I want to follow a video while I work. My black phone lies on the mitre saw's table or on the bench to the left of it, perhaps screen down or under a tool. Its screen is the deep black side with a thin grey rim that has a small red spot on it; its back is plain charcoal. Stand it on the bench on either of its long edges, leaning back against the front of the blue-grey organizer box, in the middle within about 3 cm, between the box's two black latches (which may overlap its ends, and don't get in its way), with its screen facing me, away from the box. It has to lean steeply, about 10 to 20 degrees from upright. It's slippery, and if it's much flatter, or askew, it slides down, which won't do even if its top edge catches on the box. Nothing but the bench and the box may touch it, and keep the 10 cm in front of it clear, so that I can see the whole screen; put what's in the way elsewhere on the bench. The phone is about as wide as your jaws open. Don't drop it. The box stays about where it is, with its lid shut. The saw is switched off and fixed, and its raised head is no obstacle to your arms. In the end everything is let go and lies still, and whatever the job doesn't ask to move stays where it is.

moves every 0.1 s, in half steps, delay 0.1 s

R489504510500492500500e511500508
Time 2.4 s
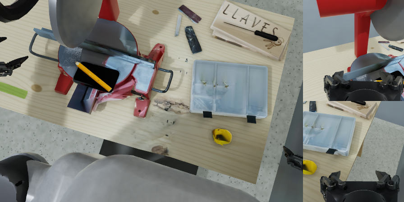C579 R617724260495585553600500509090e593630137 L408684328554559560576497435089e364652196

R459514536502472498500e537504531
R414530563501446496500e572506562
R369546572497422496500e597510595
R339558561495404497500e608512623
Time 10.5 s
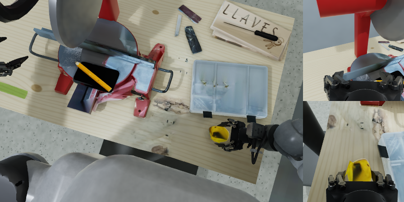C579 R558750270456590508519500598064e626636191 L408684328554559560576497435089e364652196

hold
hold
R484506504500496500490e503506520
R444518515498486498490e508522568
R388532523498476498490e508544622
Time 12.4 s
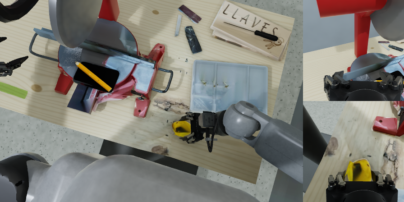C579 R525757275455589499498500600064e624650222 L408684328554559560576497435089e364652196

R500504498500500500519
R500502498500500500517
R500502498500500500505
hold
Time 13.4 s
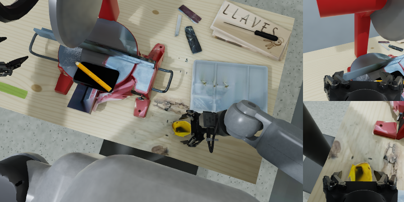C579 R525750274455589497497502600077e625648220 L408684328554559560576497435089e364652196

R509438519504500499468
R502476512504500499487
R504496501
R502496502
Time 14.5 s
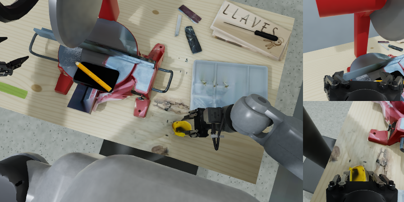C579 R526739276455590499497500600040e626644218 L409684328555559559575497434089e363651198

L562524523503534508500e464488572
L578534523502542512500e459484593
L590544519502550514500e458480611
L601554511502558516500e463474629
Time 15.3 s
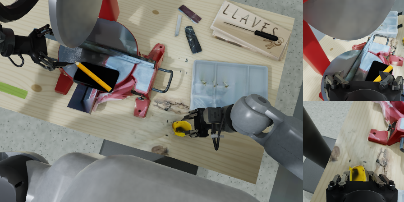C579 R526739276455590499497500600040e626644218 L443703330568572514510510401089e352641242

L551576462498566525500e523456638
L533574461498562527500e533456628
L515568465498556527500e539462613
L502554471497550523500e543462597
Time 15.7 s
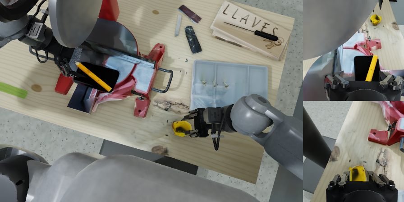C579 R526739276455590499497500600040e626644218 L452719322553583485462507408089e356633269

L493544481499542520500e540468577
L490532487498530516500e533476556
L493518493499518508500e521486531
L496508501501506504500e508494511
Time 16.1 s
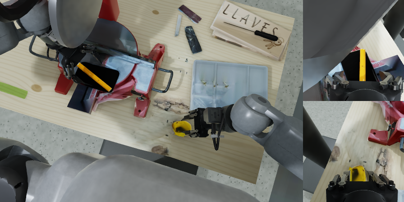C579 R526739276455590499497500600040e626644218 L451727318536589472438500421089e363627283

hold
hold
hold
hold
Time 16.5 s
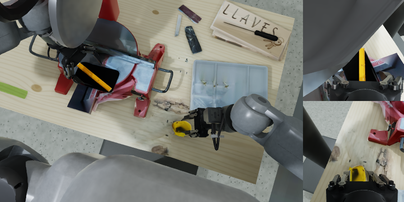C579 R526739276455590499497500600040e626644218 L451727318535589471437499422089e364626285

L498502500500500500460
L496506499500500500460
L494508499500500500461
L494508499500500500480
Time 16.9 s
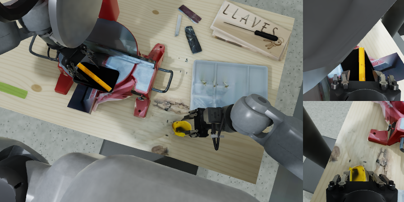C579 R526739276455590499497500600040e626644218 L450728318534589471437499422054e364626285

L496508501500498500492
L498508500
L498510498
L498510498
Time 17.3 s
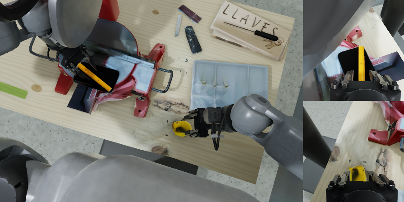C579 R526739276455590499497500600040e626644218 L450729318535589472437500422041e364627284

L498510498
L500510500
L500510500
L500508500
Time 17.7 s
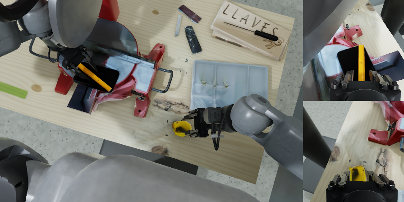C579 R526739276455590499497500600040e626644218 L450731318535589472438500422041e364627285

L498508498
L498508498
L500508498
L500508500
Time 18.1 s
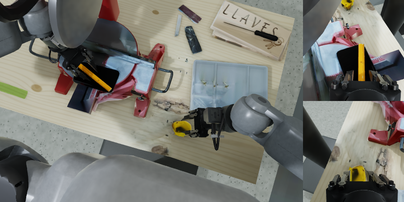C579 R526739276455590499497500600040e626644218 L450732318535589472438500422041e365627285

L500508500
L498508498
L498508498
L498510498
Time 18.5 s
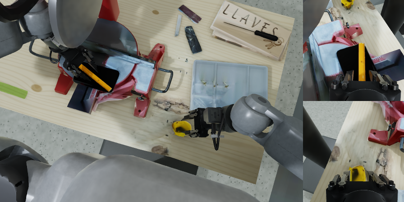C579 R526739276455590499497500600040e626644218 L450733318535589472438500422041e365627286

L500500500
hold
L498500500
L498500500
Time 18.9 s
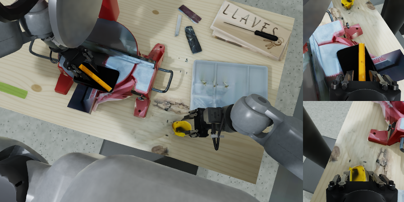C579 R526739276455590499497500600040e626644218 L450733318535589472438500422041e365627286

L500498500
L500498500
L498498500500500500460
L500498500500500500460
L500498500500500500472
L500498500500500500488
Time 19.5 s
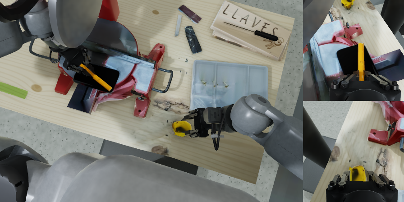C579 R526739276455590499497500600040e626644218 L450733318535589472438499422013e365627286

L500500500500500500488
L500500498500500500488
L500488498
L500476500
L492454473
L482436446
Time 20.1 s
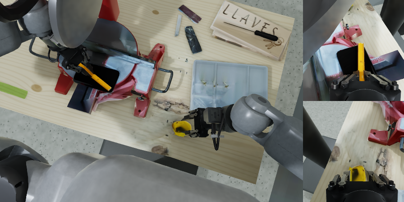C579 R526739276455590499497500600040e626644218 L449730317534590472438499422013e364627284

L492458459
L504484489
hold
hold
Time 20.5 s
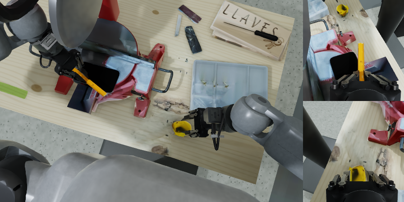C579 R526739276455590499497500600040e626644218 L447723311535589472438499422013e359630275

hold
L483502519502492498490e494508485
L430514561502468498490e478524451
L351528601502438498490e466542408
L276542600500418498490e464546378
L231548565498412500490e472542365
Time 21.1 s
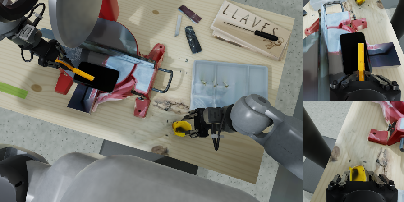C579 R526739276455590499497500600040e626644218 L428727324543589484463502407013e355635263

L246542520496424503490e484532381
L323526496497450505490e493518424
L422510493498480502490e497506468
L484502498
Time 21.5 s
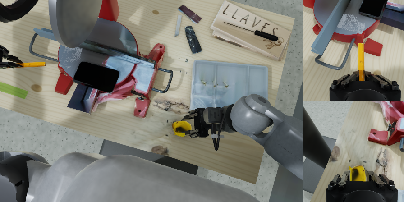C579 R526739276455590499497500600040e626644218 L387733329545589502506500400013e351640243

hold
hold
hold
L500512500
L500524500
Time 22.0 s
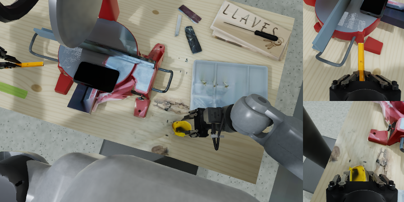C579 R526739276455590499497500600040e626644218 L386734329545589503507500400013e351640243

L499532496
L499532496
L497532496
L498524498
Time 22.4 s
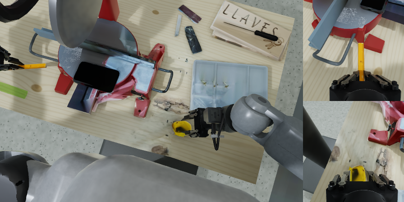C579 R526739276455590499497500600040e626644218 L386739329545589503507500400013e351640245

L497526496
L500528498
L497532496
L498532498
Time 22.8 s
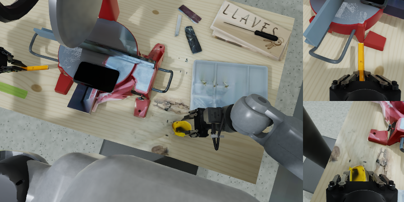C579 R526739276455590499497500600040e626644218 L386745329545589503507500400013e351639247

L497532496
L497524496
L497524496
L498528498
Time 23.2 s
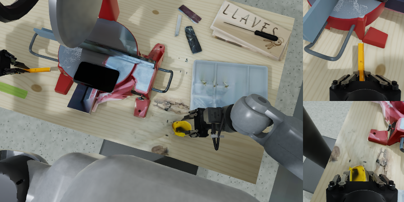C579 R526739276455590499497500600040e626644218 L386750329545589503507500400013e352638251

L497532496
L497532496
L497532496
L497526496
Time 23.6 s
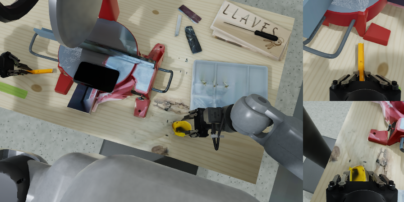C579 R526739276455590499497500600040e626644218 L386756330545589503507500400013e352636255

L495514497500498500518
L498504498500498500518
L497502496500500500515
hold
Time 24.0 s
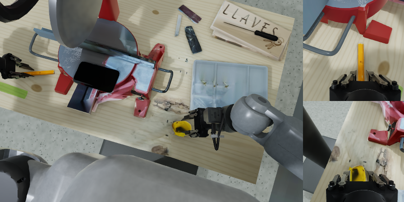C579 R526739276455590499497500600040e626644218 L386758329545589503507500400027e353636257

hold
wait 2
L500484500
L500468500
L496448486502500500540
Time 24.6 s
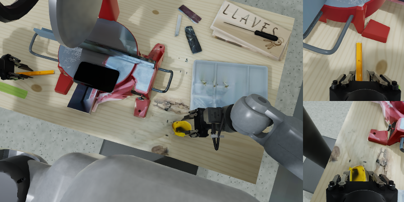C579 R526739276455590499497500600040e626644218 L385757328545589502507499400029e352637254

L491436467502500500540
L490432459502498498540
L492430463502500498529
L488430461502502500518
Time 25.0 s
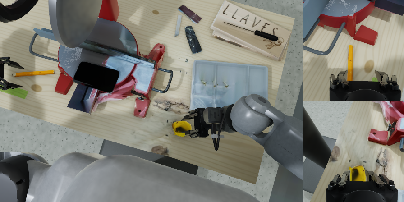C579 R526739276455590499497500600040e626644218 L382745320544590502508498400076e351640239

L488430457504500499508
L494458477
L501486496e499486494
L504498501e497484509
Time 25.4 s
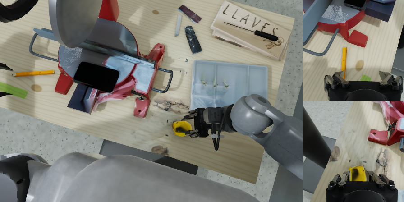C579 R526739276455590499497500600040e626644218 L380735314545589504508500400088e352642226

hold
hold
L503498504
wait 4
L527494516502506500500e497492519
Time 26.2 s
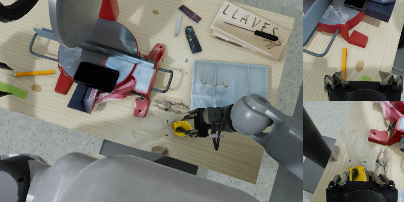C579 R526739276455590499497500600040e626644218 L380734314545589503508500400088e351640228

L605484551508516501500e492478558
L705476570514530500500e493466604
L788476544514542496500e502468637
L807484486511546492500e513482642
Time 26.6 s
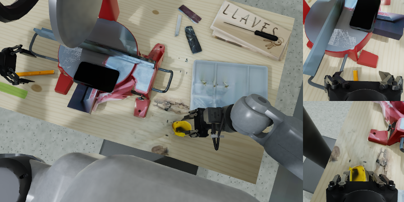C579 R526739276455590499497500600040e626644218 L408731326545589505495508400088e351636241

L770490439506542489500e522496620
L672494432500526490500e518502576
L569498461499510496500e508502529
L513500490
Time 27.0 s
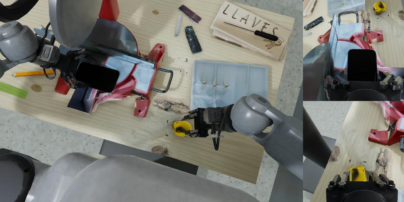C579 R526739276455590499497500600040e626644218 L453729318551586498473513405088e354634262

hold
hold
hold
L498506498
L498508498
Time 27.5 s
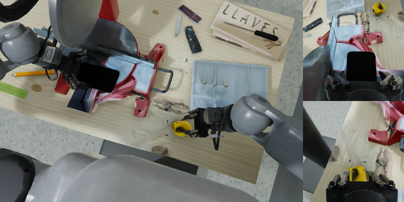C579 R526739276455590499497500600040e626644218 L453729318551586498473513405088e354634263

L498510498
L498510500
L498512500
L498512500
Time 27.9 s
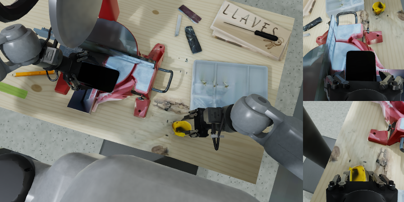C579 R526739276455590499497500600040e626644218 L453730317551586498473513405088e354634263

L498510500
L498510500500502500500
L496510501
L496512501
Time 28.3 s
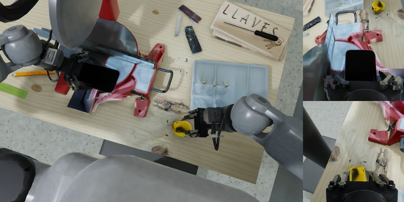C579 R526739276455590499497500600040e626644218 L453732317551586497472514405088e355635264

L498510500
L498510500
L498510500
L498512500
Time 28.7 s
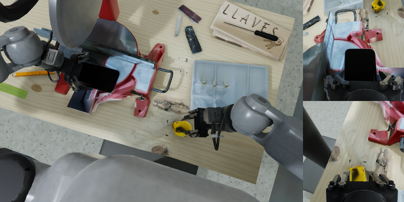C579 R526739276455590499497500600040e626644218 L453734317551586497472514405088e355635265

L498512500
L496510501
L498510500
L498510500
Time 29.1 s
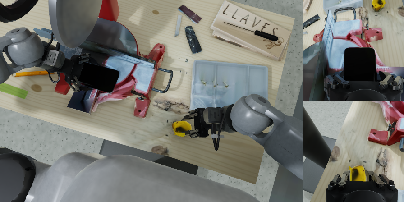C579 R526739276455590499497500600040e626644218 L453735317551586497472514405088e355635265

L498510500
L498508500
L500500500
L500500500
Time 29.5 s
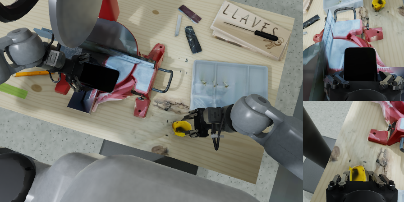C579 R526739276455590499497500600040e626644218 L454736318551586497472514405090e355635266

hold
hold
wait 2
L496498503
L495498505
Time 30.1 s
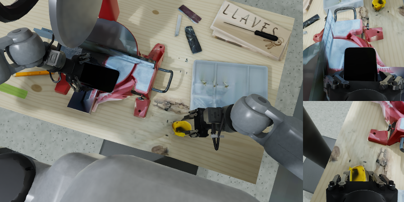C579 R526739276455590499497500600040e626644218 L454736318551586497472513405090e355635266

L495496509
L500496510
L502496512
L501498508
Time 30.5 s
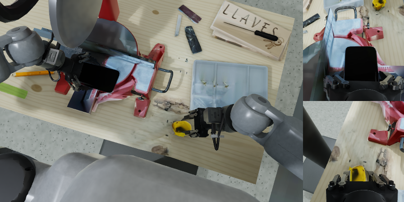C579 R526739276455590499497500600040e626644218 L453736318551586497472513405090e355635267

L501502506492500501500
L501506504486500502500
L499504508492500503500
L497504507490500503500e512492528
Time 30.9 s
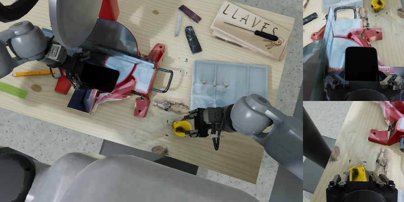C579 R526739276455590499497500600040e626644218 L453737319550586492472507404090e357635271

L500504502484500504500e516490538
L495504505490500503500
L494502503
L498500500500500500460
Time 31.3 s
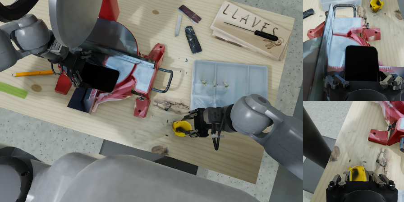C579 R526739276455590499497500600040e626644218 L453737319548587485471499404090e359634276

L500498500500500500460
L500500500500500500460
L500500500502500500460
L500500500502500500460
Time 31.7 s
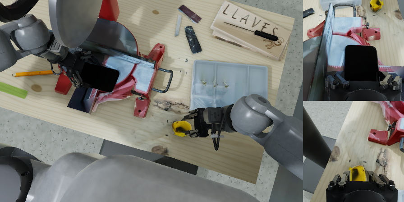C579 R526739276455590499497500600040e626644218 L453737319548587485471499404085e359634275

hold
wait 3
L500480500
L500460500
L512426488
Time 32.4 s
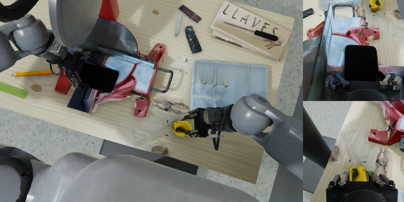C579 R526739276455590499497500600040e626644218 L452735318547587485471499404085e358634274

L522406470
L537402452
L546408441
L533446461
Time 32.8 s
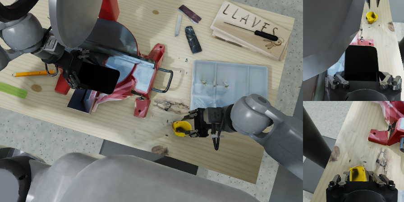C579 R526739276455590499497500600040e626644218 L457718311547587486472499404085e356634267

L514480488
hold
hold
R501502496498502502500e500498498
R508502487490506503500e503494491
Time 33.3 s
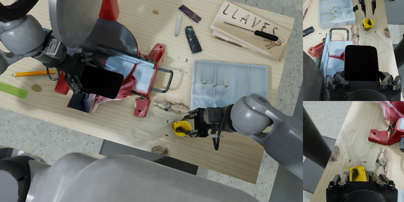C579 R526739276455589499498500600040e626643217 L459714308548587486471500404085e355634266

R519502477481512507500e504486483
R528500472475520510500e504480475
R535496466470528513500e505474463
R533486467464534518500e506474457
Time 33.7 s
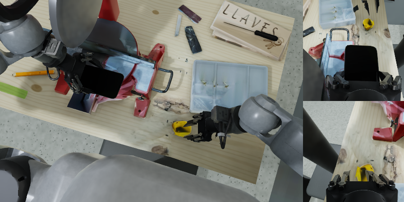C579 R528739270448585490507516599040e626641214 L460714308548587486471500404085e355634266

R533476477463538524500e503474451
R531464491466544527500e502474445
R533456507468548531500e499476439
R534446523473550534500e497482438
